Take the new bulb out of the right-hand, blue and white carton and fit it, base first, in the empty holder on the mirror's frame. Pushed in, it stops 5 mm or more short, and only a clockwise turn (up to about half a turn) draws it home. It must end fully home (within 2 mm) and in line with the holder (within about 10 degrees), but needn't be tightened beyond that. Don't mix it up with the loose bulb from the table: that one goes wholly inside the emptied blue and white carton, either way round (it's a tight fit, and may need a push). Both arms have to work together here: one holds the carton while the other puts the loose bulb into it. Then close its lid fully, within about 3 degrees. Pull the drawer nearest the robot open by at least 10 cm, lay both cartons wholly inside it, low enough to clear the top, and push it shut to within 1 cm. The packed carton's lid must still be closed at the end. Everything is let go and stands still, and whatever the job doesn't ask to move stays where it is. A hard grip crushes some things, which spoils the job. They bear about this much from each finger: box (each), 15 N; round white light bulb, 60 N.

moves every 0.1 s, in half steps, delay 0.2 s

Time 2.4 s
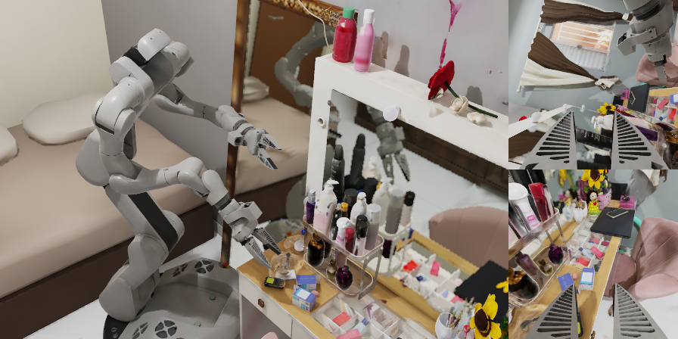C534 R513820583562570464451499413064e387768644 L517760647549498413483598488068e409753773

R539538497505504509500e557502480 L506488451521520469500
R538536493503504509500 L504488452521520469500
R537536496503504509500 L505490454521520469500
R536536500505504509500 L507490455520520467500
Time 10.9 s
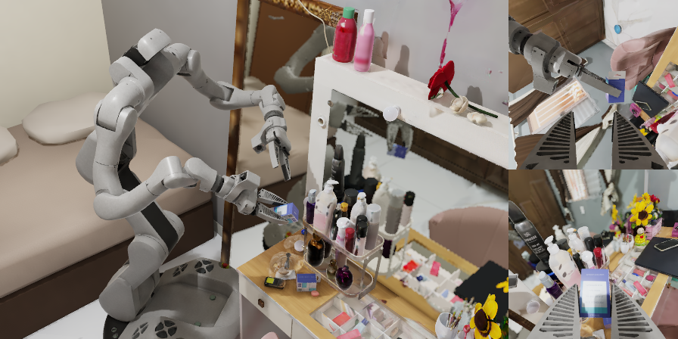C534 R521774593585552504491522403056e387771600 L519753616511522403552582524068e464747767

R482438527495486493500e506486456
R498478505495496498500e496490472
R503498497
hold
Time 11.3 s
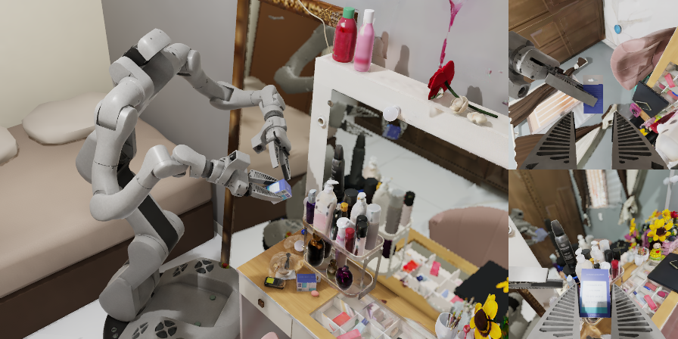C534 R515759600587547513505518402056e387769593 L519753616511522403552582524068e464747767

hold
R501502504
hold
hold
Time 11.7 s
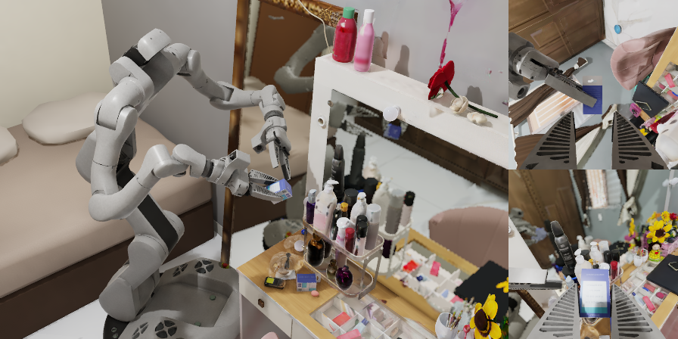C534 R516759599588547513505517402056e387768591 L519753616511522403552582524068e464747767

L503504471501502502500
L505508447
L514502455
L515498463
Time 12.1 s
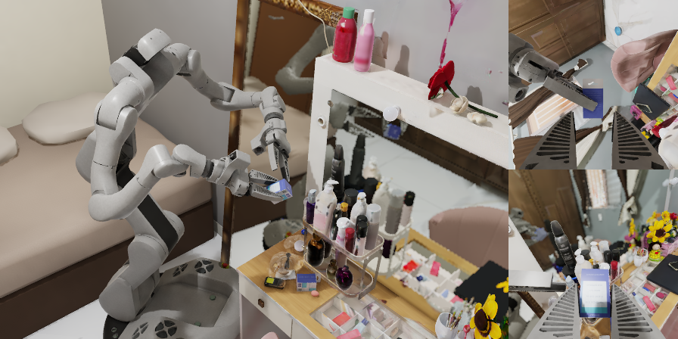C534 R516759599588547513505518402056e387768591 L518755612509523403551582524068e466748764

L511502466
L510500467
L509500478
L509500482
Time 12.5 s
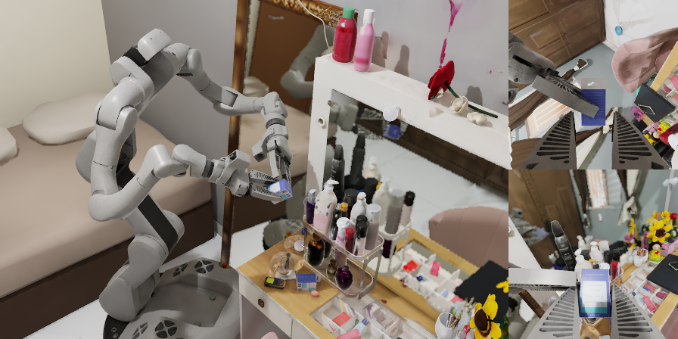C534 R516759599588547513505518402056e387768591 L519756605509523403552582524068e470750758

L507502485
L507500485
L506500487
L507500489
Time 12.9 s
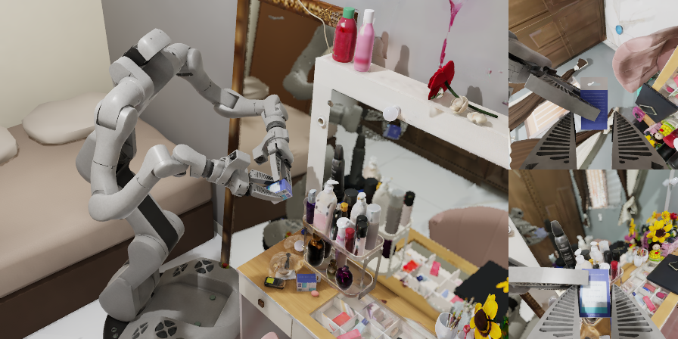C534 R516759599588547513505518402056e387768591 L520756601509522403552582524068e471751755

L507502489
L507502489
L506502492
L505500496
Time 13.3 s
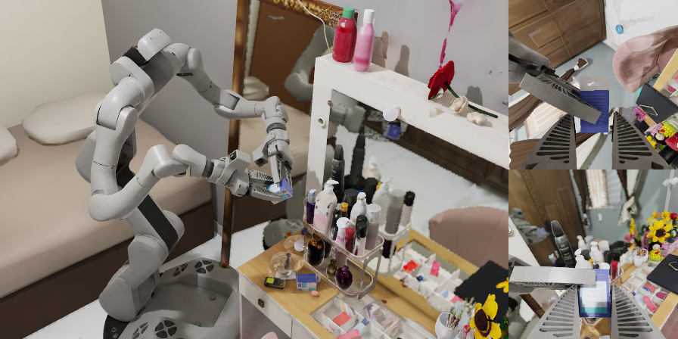C534 R516759600588547513505518402056e387768591 L520757598509522403552582524068e472751753

L506500500
L506500500
L504500501
hold
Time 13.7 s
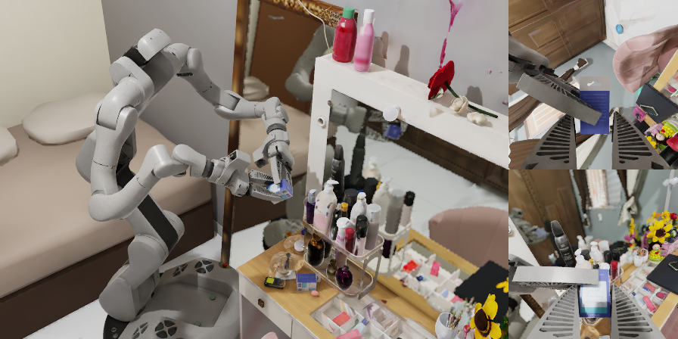C534 R516759600588547513505518402056e387768591 L520757598509522403552582524068e472751753

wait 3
L500500500501500502495
L500500500501500502495
L498498501498502501495
L497498499498502501495
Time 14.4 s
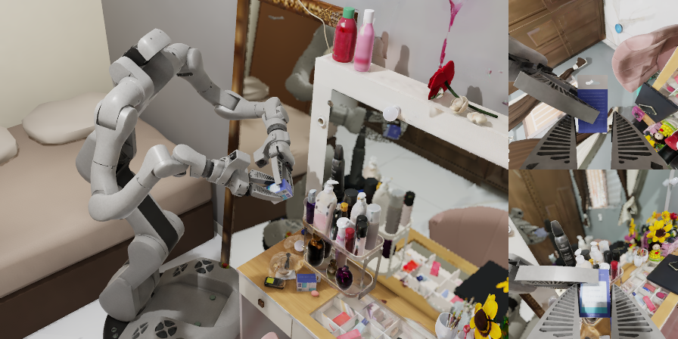C534 R516759600588547513505518402056e387768591 L521757598510523403552582525065e472751753

L500500500500500500495
L500502500500500500495
L498500501500500500495
L498498501500500500495
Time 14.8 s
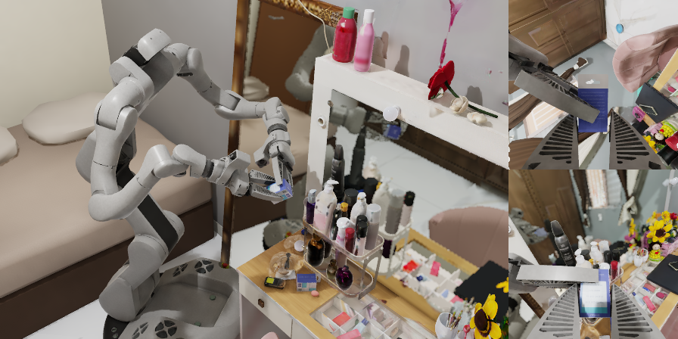C534 R516759600588547513505518402056e387768591 L521757598509522403551583524057e472751753

L498500501500500500495
L500500500500500500495
hold
hold
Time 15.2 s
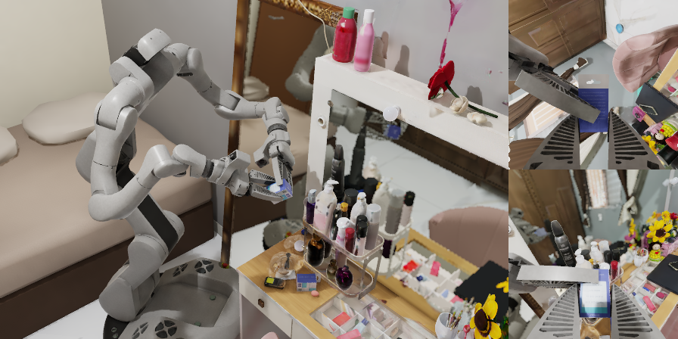C534 R516759600588547513505518402056e387768591 L521757598509522403551582524052e472751753

hold
L500500500500500500508
hold
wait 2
R500498500500500500514
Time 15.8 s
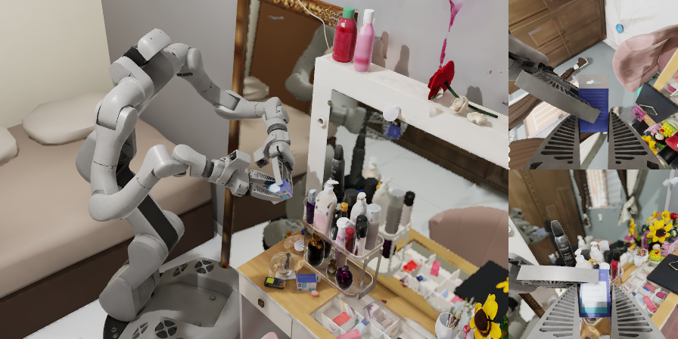C534 R516759600588547513505518402056e387768591 L521757598509522403551582524052e472751753

R500498500500500500513
R500500500500500500508
hold
hold
hold
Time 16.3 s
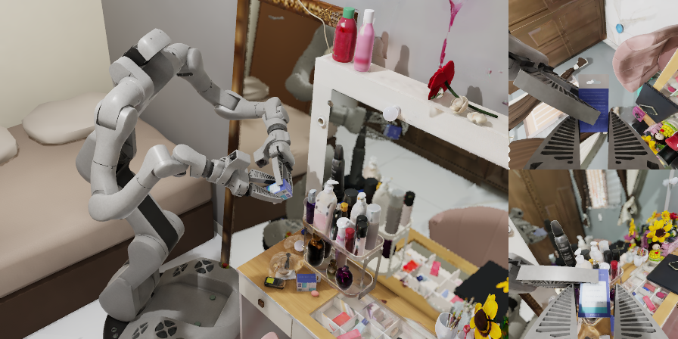C534 R516759599588547513505518402067e386768591 L521757598509522403551582524052e472751753

R478488497
R462480494
R459484491e455482469
R475496494e448478461
R478498493
R477492495
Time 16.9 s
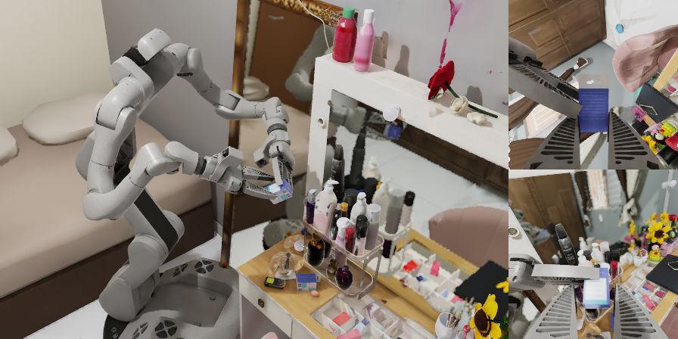C534 R510756599588546514506518402067e383767588 L521757598509522403551582524052e472751753

R479492495e455476469
R483494495e447468464
R482498498
R485498499
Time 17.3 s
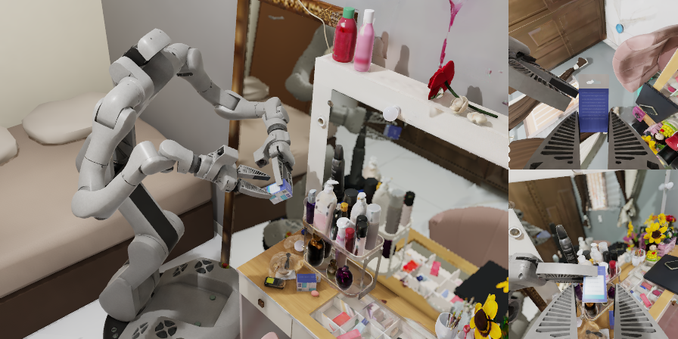C534 R506754598588546513505518402067e376763583 L521757598509522403551582524052e472751753

R487496500e460474478
R489496500e454466472
R487500498
R489500500
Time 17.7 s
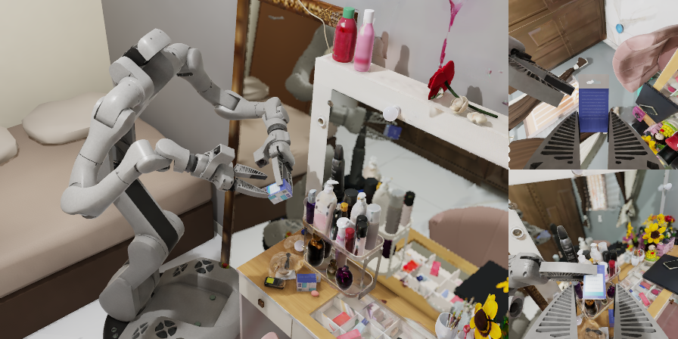C534 R504753597588546513505518402067e369759579 L521757598509522403551582524052e472751753

R494500502e481486490
Re484486491
hold
hold
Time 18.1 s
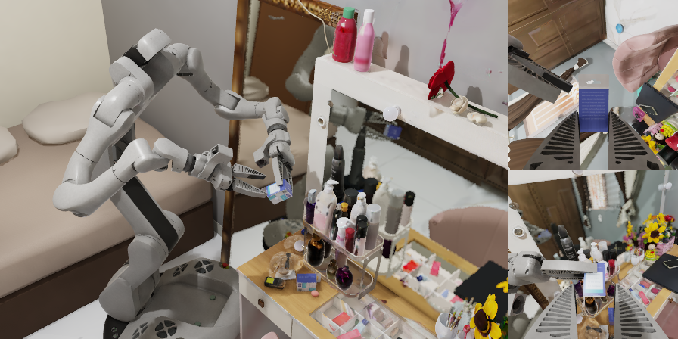C534 R503753597587547513505518402067e365756577 L521757598509522403551582524052e472751753

hold
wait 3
R496492499488502491460 L500488500
R489486500475506483460 L500476500498500501500
R484488508472506480464 L499466498
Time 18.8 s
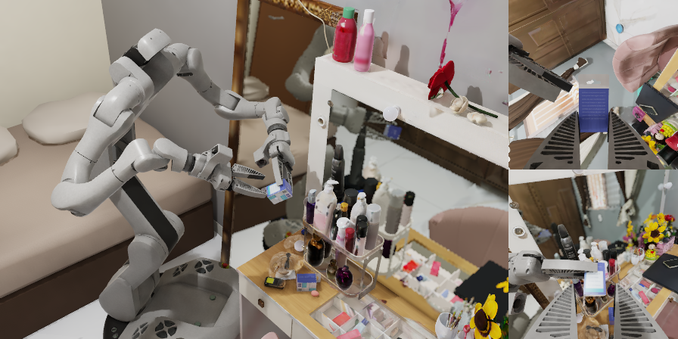C534 R502752597588546512505516401058e362755578 L521757598510522403551582524052e472751753

R482492515472504480489e399478561 L499466496496502499500
R481494517473504482495e387452546 L499464498
R478498521473502482500 L499464498
R479496518473502482500 L501464497
